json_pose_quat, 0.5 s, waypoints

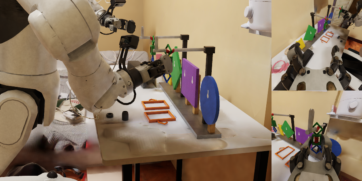R 411 -127 231, 86 43 29, 39 -90 18, 32. L 323 399 273, 61 -76 -23, -78 -63 2, 99. Camera 215 -1115 445, 10 95 -29, 99 -10 0
{"right": {"position": [0.411, -0.127, 0.231], "rotation": [0.111, -0.566, -0.192, -0.794], "gripper": 0.032}, "left": {"position": [0.323, 0.399, 0.273], "rotation": [0.274, 0.709, -0.333, 0.558], "gripper": 0.099}}

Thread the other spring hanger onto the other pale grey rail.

{"right": {"position": [0.418, -0.117, 0.220], "rotation": [0.127, -0.560, -0.079, -0.815], "gripper": 0.000}, "left": {"gripper": 0.100}}
